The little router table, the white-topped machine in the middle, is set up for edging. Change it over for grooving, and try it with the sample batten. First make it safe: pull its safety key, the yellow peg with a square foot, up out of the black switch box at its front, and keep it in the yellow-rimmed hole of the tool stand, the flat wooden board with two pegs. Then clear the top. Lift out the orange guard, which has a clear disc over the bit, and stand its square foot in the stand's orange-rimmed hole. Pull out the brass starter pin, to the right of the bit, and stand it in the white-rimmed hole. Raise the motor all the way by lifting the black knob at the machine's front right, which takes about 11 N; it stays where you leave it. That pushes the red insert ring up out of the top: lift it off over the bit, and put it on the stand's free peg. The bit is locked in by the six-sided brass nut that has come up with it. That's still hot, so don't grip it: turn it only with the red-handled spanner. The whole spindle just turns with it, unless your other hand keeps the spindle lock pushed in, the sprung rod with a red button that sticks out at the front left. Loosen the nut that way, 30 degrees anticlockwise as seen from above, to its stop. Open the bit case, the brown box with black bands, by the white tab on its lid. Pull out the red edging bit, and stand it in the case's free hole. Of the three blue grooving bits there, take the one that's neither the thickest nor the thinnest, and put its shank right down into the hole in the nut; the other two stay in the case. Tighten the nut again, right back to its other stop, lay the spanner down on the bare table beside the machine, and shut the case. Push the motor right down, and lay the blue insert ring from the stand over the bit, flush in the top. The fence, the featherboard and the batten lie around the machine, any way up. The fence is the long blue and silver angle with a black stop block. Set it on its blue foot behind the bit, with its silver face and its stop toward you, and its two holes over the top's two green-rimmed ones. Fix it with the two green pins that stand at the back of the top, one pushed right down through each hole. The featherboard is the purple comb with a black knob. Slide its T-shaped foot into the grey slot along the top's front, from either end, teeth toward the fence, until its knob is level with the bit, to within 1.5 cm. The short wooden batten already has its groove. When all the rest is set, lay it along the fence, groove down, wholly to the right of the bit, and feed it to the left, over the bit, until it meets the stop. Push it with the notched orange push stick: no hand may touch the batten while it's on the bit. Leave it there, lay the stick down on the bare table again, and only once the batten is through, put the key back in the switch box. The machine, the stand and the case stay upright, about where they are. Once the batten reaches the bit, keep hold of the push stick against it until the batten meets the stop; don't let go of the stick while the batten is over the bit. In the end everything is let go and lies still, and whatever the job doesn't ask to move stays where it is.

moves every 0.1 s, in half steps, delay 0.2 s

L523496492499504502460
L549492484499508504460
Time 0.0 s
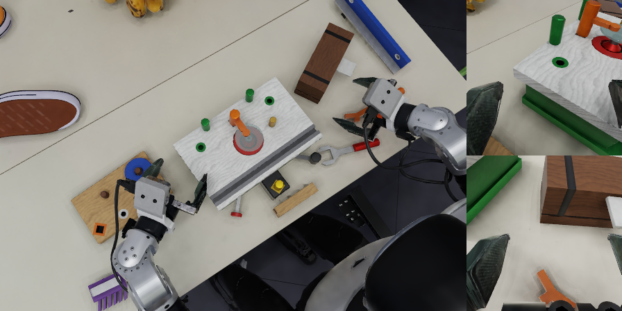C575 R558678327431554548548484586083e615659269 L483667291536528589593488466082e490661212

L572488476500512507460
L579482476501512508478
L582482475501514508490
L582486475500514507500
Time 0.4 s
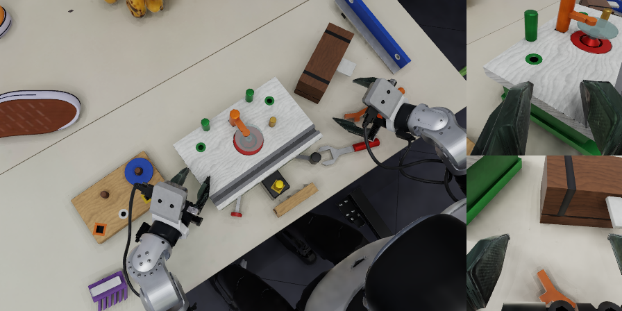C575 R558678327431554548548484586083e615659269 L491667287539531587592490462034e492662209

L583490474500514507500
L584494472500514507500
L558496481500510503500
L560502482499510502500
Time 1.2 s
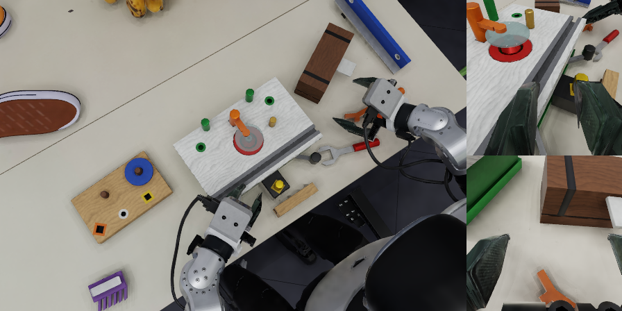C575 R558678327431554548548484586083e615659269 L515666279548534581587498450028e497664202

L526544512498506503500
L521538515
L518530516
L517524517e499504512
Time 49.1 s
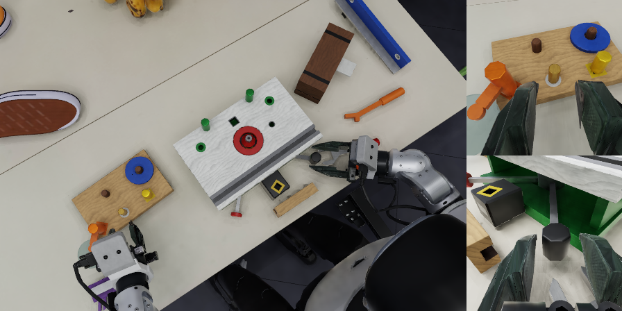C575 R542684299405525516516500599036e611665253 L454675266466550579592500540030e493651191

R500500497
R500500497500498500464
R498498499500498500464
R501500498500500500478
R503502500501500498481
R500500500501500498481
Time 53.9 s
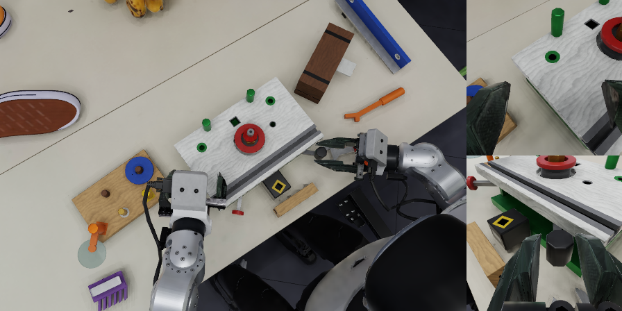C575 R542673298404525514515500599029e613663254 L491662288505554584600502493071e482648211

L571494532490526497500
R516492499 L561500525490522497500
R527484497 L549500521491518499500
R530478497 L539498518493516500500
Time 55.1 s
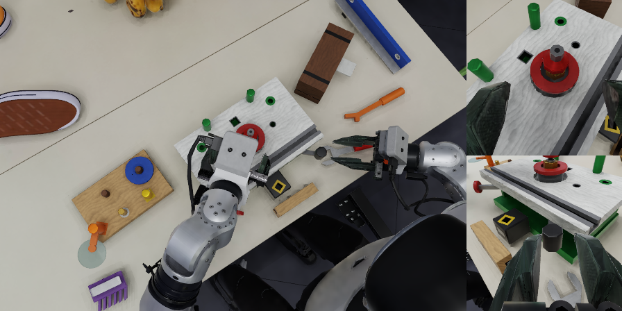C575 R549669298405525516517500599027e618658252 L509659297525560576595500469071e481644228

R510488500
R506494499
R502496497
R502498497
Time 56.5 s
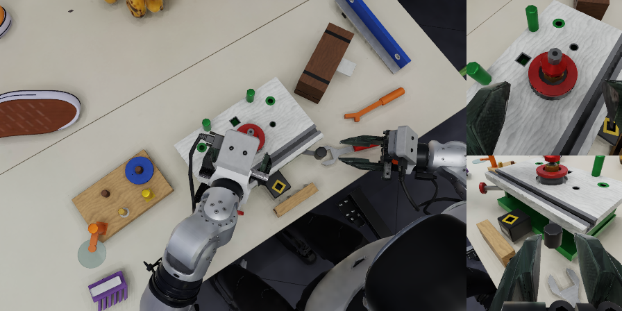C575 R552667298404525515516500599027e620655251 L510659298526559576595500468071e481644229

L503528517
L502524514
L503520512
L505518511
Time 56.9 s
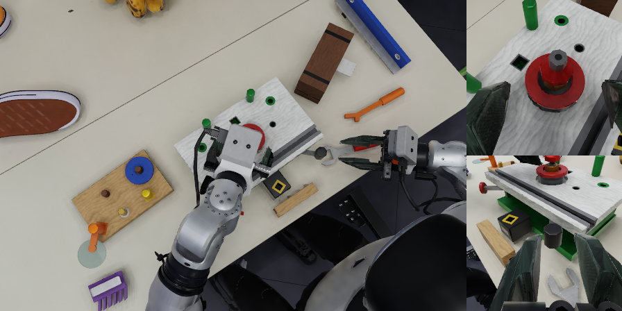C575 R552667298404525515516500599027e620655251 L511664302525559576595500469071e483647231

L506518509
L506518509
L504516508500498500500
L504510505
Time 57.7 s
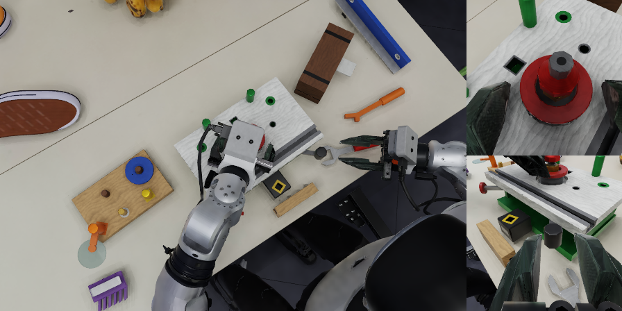C575 R552667298404525515516500599027e620655251 L512668304525560576595500469071e484649233

hold
hold
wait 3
L503500500500500500460
L503500500500500500460
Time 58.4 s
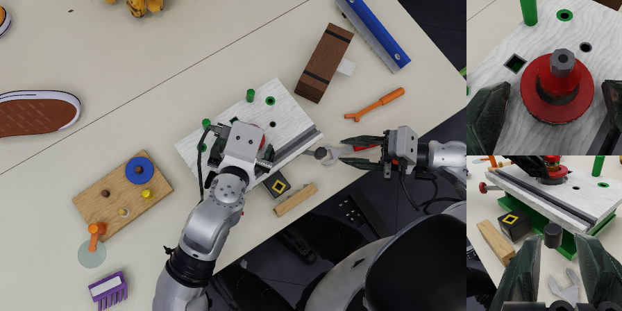C575 R552667298404525515516500599027e620655251 L512669304524560576595500470071e485649233

L501500498500500500460
L501500498498500499460
L501500498498500499460
L498500499500500500460
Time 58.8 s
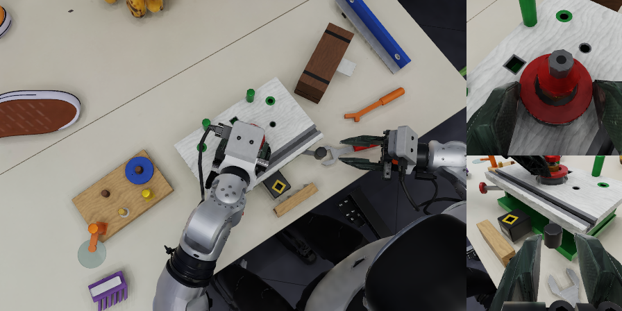C575 R552667298404525515516500599027e620655251 L512669304524559577595500470056e485650233

L498500499
L500498500
L497498500
hold
L499492502
L499484504
L499470504
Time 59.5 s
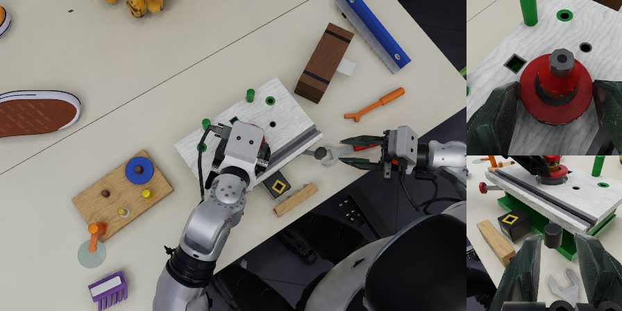C575 R552667298404525515516500599027e620655251 L512669304524560577595501470056e484649233

L500462503
L503458502
L504460501
L504454501
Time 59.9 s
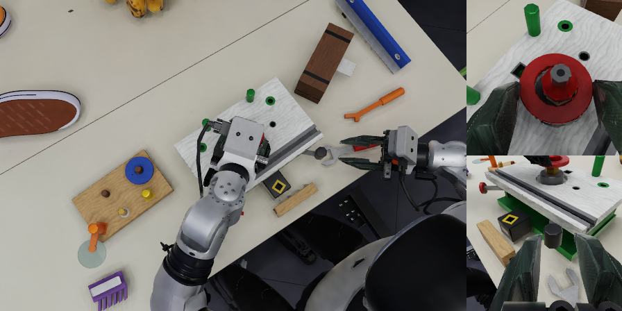C575 R552667298404525515516500599027e620655251 L512664305523560577595501470056e484647235

L503448500
L473458503500488497490
L444476506498472496490
L440488508500472497490
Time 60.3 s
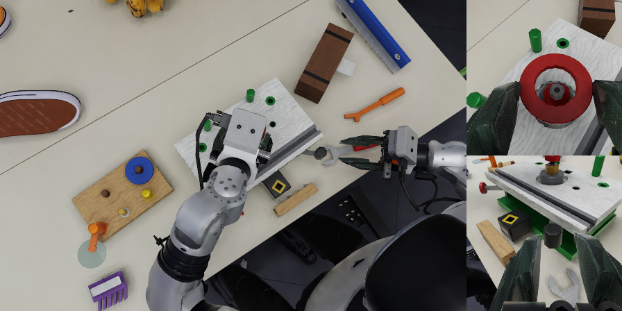C575 R552667298404525515516500599027e620655251 L511656305523559577596502471056e483643237

L436486510501470498490
L427482512503466500490
L436484510501470498490
L436484510501470498490
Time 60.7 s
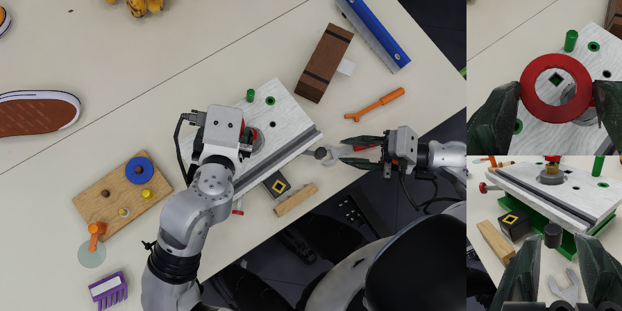C575 R552667298404525515516500599027e620655251 L501654306510560579599501487056e482641236

L426484510501466498490
L434486509501468498490
L433486508501468498490
L426486506503464500490
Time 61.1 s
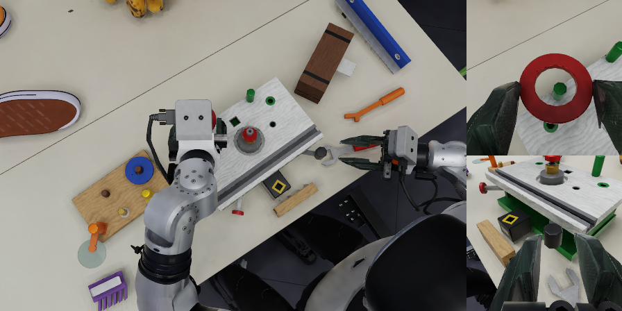C575 R552667298404525515516500599027e620655251 L489652308494560579600501507056e482639236

L439488505503470500490
L434494499502466501490
L425498495502460501490
L416506486503452502490
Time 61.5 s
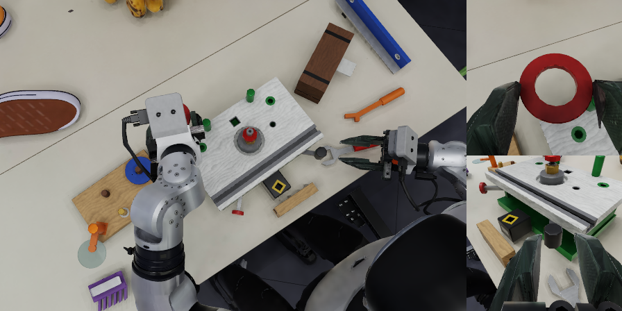C575 R552667298404525515516500599027e620655251 L478652309481561577597500525056e481638236

L416514479503450502490
L426528469502452501490e508536496
L433534464502454501490e510542493
L457520474503468502490
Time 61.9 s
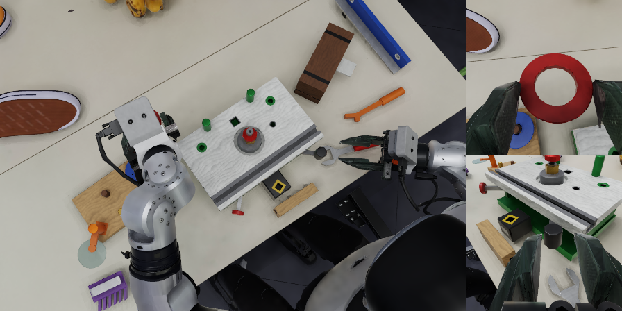C575 R552667298404525515516500599027e620655251 L465654306461561569587500549056e482640235

L458518470504470505490
L461530465502468504490
L467530467500470503490
L466528465502468504490
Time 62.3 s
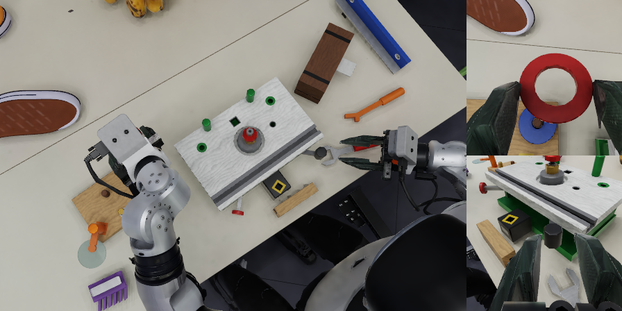C575 R552667298404525515516500599027e620655251 L456661300447561559574500567056e483646234

L464534461504466505490
L466530465502470504490
L466526468504472505490
L468526469502472504490
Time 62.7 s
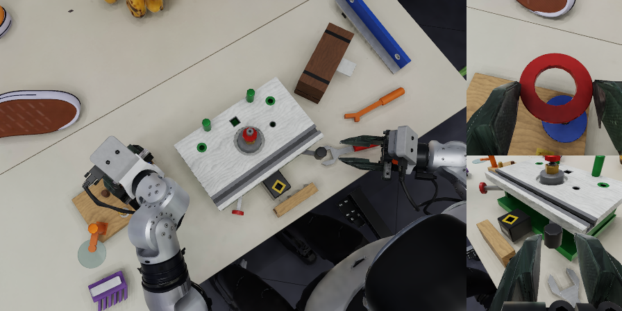C575 R552667298404525515516500599027e620655251 L450669293437562547560501580056e485651230

L467532467500472503490
L475520477500480503490
L480516480500484503490
L483514483500486503490
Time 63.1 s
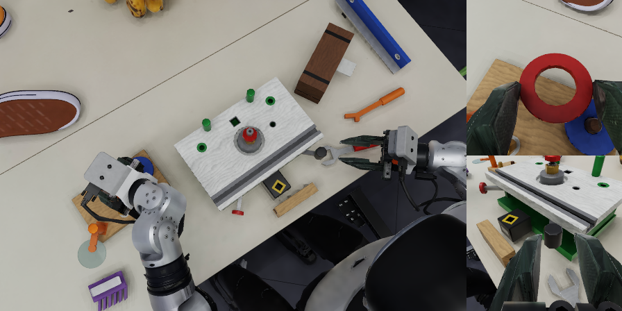C575 R552667298404525515516500599027e620655251 L445675287429561536545500589056e486655228

L486514485500486503490
L488510486500488503490
L490508490500490503490
L490508490499492504490
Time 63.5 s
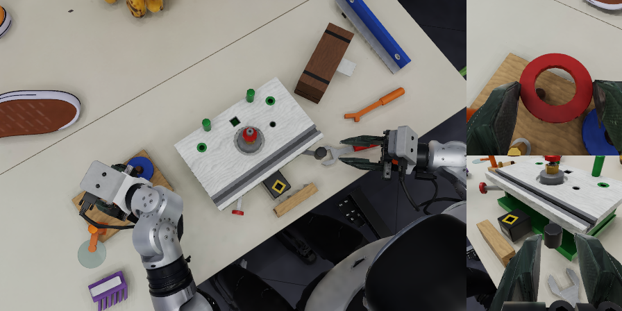C575 R552667298404525515516500599027e620655251 L443677284427561531539500592056e487656227

L490510490499492504490
L491510489498492503490
L495506494
hold
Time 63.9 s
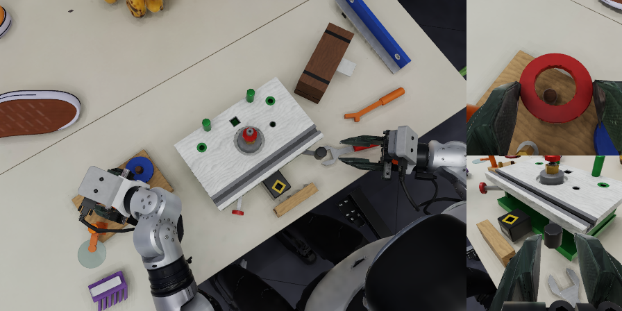C575 R552667298404525515516500599027e620655251 L441679282425560527534500594056e488657227

hold
hold
hold
hold
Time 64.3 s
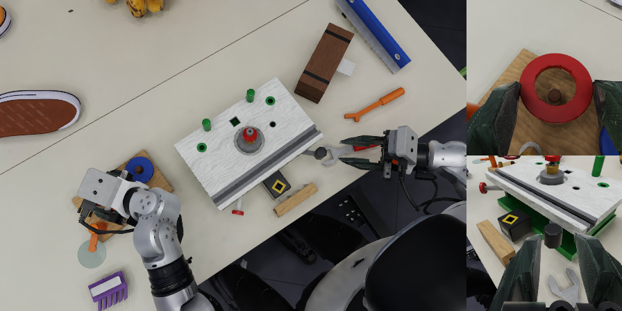C575 R552667298404525515516500599027e620655251 L440680281425561525532501595056e488657227

hold
hold
hold
hold
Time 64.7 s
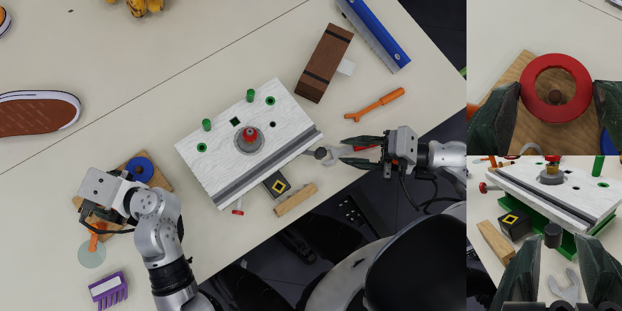C575 R552667298404525515516500599027e620655251 L440680281424560525532501595056e488657227

L500510500503500500490
L501516498
L501518498506500499490
L501516498
L500516500
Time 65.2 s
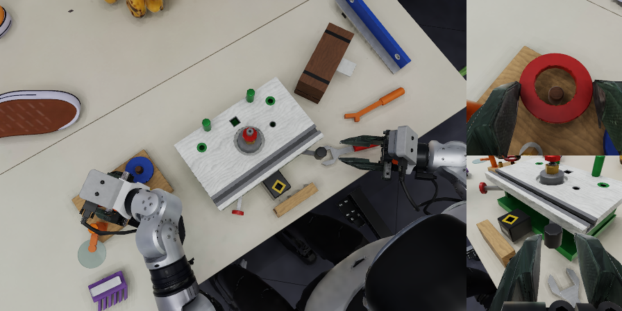C575 R552667298404525515516500599027e620655251 L440682281424560525532500595056e488658227

L499512502
L498514499
L500518497
L501516498
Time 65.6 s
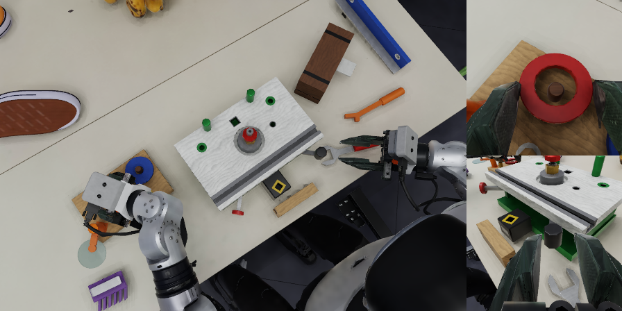C575 R552667298404525515516500599027e620655251 L440683281424559526532499595056e489659226

L500510500
L498506499
L500504497
hold
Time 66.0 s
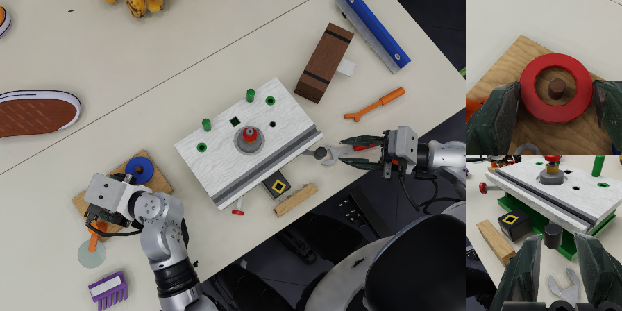C575 R552667298404525515516500599027e620655251 L440685281424559526532499595056e490659226

L500502497498500499514
L500500500500500500511
L500500500500500500509
hold
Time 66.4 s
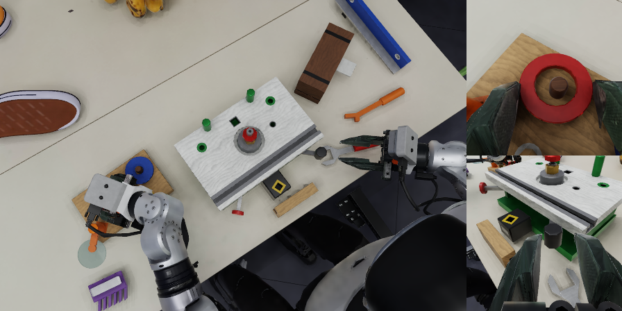C575 R552667298404525515516500599027e620655251 L440686281424560526532499595061e490659226

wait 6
R513508507501490491510 L501478498
R523516512501480481510 L503456500
R535522520502476474506 L506434502
R535522523502476474500 L506428502
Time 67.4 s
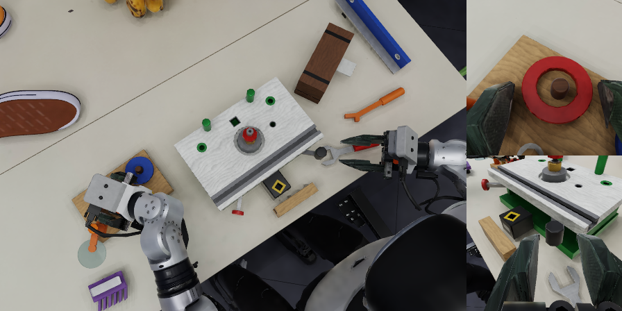C575 R553668298405529511511499599034e621654253 L440684281424559526532500595065e489659226

R524514518500486483500 L507452500
R526514519500486483500 L504476501
R530518519501482478500 L502492501
R535520523504478474500 L500494503
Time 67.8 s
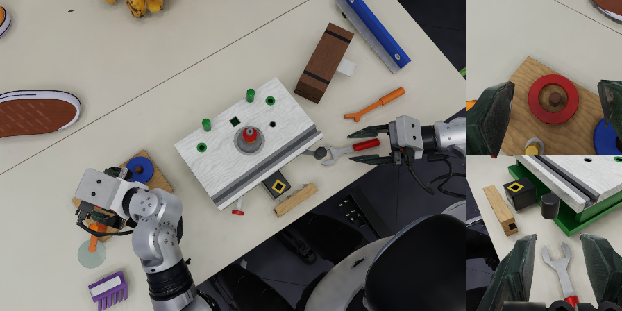C575 R557671300409541498497498600037e623650261 L441674281424559526532500595065e487656227

R534520522503480475500 L499494502
R527516517501484481500 L500494503
R518512513501492488500
R515510511501494491500
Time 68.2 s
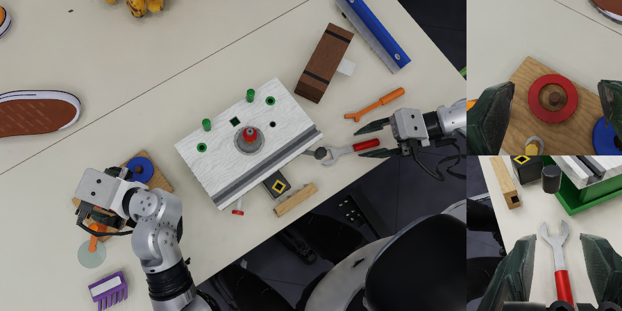C575 R562674302416553487483498599037e623647268 L441674281424559526532500595065e487656227

R513508512503492490500
R517508515504490488500
R517508515504492488500
R517508515503492490500e501476523
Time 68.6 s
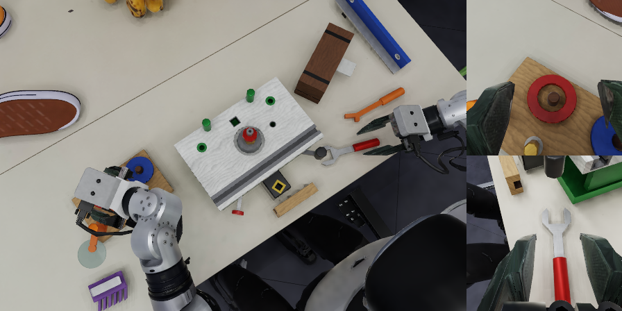C575 R564676303421558482477500597037e623646271 L441674281424559526532499595065e487656227

R511506513501494491500e502476518
R506500509
R500498507
R500496507
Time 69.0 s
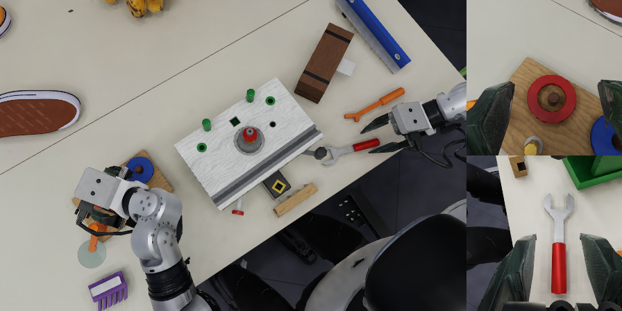C575 R567677304426564477471501596037e623642274 L441674281424559526532499595065e487656227

R501496508
R500496510
R500496507
R499496504
hold
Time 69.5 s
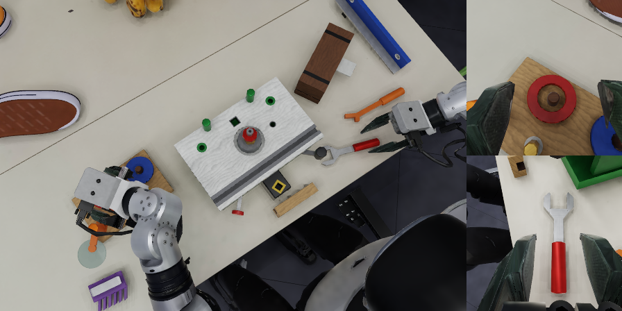C575 R567677305426563478472501596037e623642274 L441674281424559526532499595065e487656227

hold
hold
hold
R499520502
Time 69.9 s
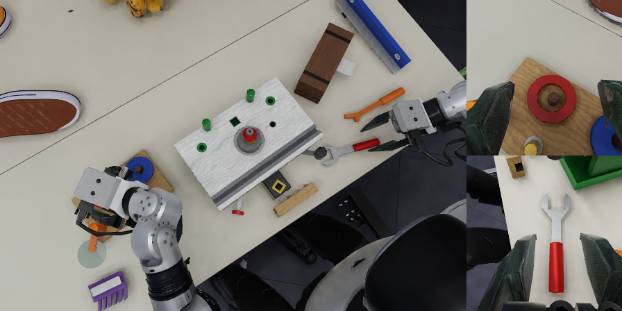C575 R567677305426563478472501596037e623643274 L441674281424559526532499595065e487656227

R497538500
R498548499501502498500
R501544496
R500536497
R498530499
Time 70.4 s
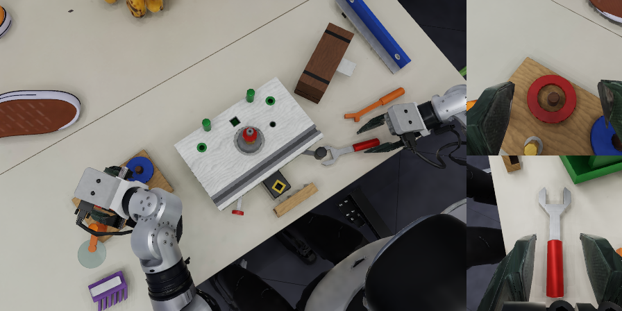C575 R566682305425563479473500596037e622645274 L441674281424559526532499595065e487656227

R500526497
R500524497
R500524497
R500524497
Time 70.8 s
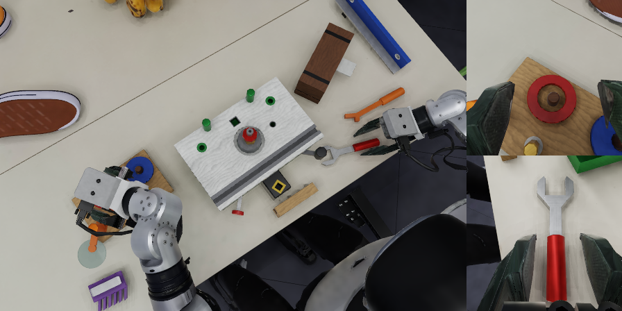C575 R566686305425563479473500596037e621647274 L441674281424559526532499595065e487656227

R500520497e498500503
R500512497e500496503
R500506497
R498502496
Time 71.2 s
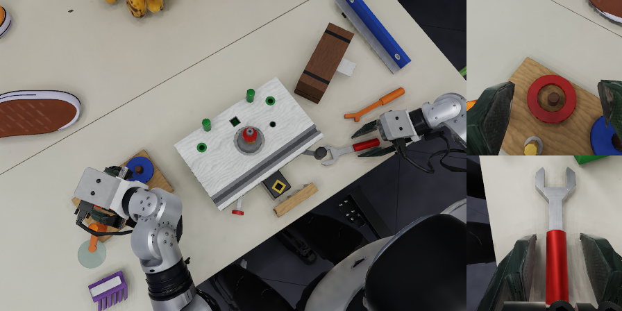C575 R566689305426564480473500596037e621648274 L441674281424559526532499595065e487656227

R500502497
hold
hold
hold
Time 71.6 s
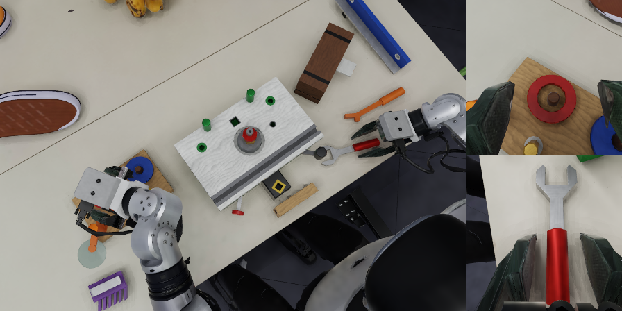C575 R566689305426564479473500596037e621648275 L441674281424559526532499595065e487656227

hold
R498500499501500498463
R500500500501500498463
R500500500501500498477
